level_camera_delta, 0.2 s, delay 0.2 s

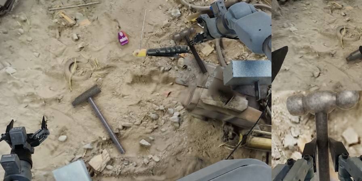R 232 1315 493, -43 90 -1, 83 40 40, 20. L -357 1096 152, -10 55 83, 99 0 12, 101. Camera 1332, 0 98 22, 100 0 0

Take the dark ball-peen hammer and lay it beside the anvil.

R499466507500500500480 L538497517497521510492
